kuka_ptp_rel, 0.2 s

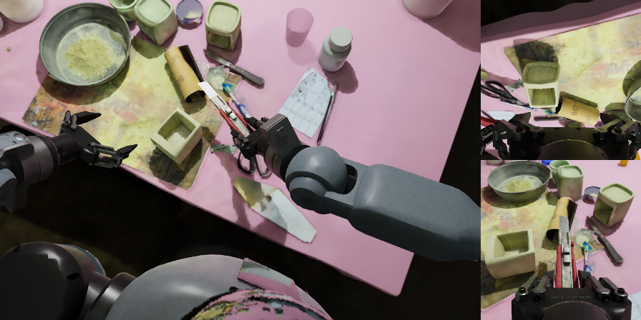R joints 9 62 -71 114 87 -30 34, 372 155 116, 31 60 -74, 88 -47 -1, 35. L joints 151 -51 -91 -137 122 -26 -17, 247 366 171, 63 -22 -74, 27 96 -6, 103. Camera 116 37 977, 21 10 -97, 41 -91 0

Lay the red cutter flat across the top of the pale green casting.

R: PTP_REL {A1 1.96, A2 4.90, A3 -1.64, A4 -1.28, A5 2.79, A6 -0.50, A7 1.65}
R: GRIP(0.0)
L: GRIP(102.8)
